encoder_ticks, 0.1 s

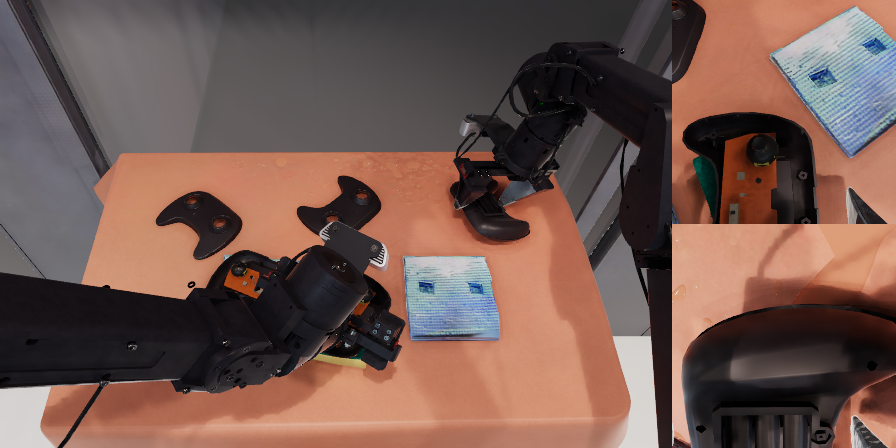R joints 4 142 123 -68 -20 -16, 483 -226 38, -3 33 -94, 32 -89 -32, 81. L joints -56 97 48 4 -20 -16, 280 -18 91, 62 -37 -70, -53 -85 -1, 82. Camera -38 -1 649, 62 0 -79, 0 -100 0
2089,3669,3448,1274,1819,1863,81,1407,3151,2600,2093,1821,1870,82

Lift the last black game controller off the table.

2089,3671,3452,1275,1819,1860,78,1406,3151,2600,2093,1821,1870,82
